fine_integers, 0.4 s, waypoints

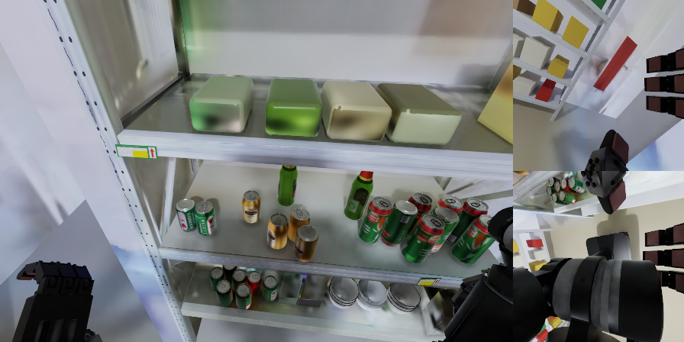R 327 -475 77, 52 1 -85, -85 -3 -52, 81, tips -30 89 163, -6 173 197, -11 198 173, -6 218 145. L 382 467 69, 78 -4 -62, -47 -68 -56, 82, tips -27 -96 160, -5 -182 189, -11 -205 163, -11 -223 134. Base. Camera 105 0 685, 81 -1 -59, 0 -100 1
32714,-47534,7662,-19414,18810,-5353,8057,-3036,8905,16333,-578,17342,19704,-1149,19776,17309,-575,21834,14487,38191,46747,6940,-23543,10431,-11624,8244,-2719,-9593,15955,-487,-18215,18857,-1121,-20478,16342,-1051,-22300,13378,0,0,0

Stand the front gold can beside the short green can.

32718,-47546,7672,-19417,18808,-5357,7975,-3034,8905,16336,-509,17387,19741,-1153,19774,17308,-548,21850,14497,38190,46741,6941,-23536,10425,-11627,8190,-2783,-9551,16002,-468,-18236,18872,-1074,-20522,16370,-1005,-22334,13395,1879,314,93
